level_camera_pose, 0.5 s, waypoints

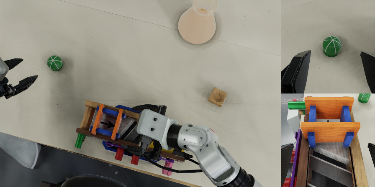R -21 787 129, -83 50 25, 29 1 96, 81. L -278 828 278, 67 46 58, 67 -6 -74, 54. Camera 918, 0 97 25, 100 0 0
R495697282417550525529501596081 L431707319567546558567494426054

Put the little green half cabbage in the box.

R495696282416549524529502596082 L438716324540571557583498444054
